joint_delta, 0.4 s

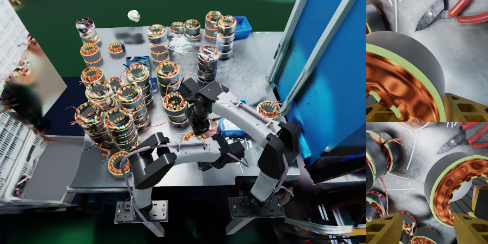R joints 41 97 94 -72 2 108, 276 5 208, 22 15 -97, -89 -38 -26, 46. L joints -69 103 70 -64 -37 -2, 202 -7 104, 53 31 -79, -75 -26 -61, 28. Camera -183 48 898, 57 0 -82, -3 -100 -3

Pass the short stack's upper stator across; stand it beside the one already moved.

R522506503504516529499 L500488506497425499472
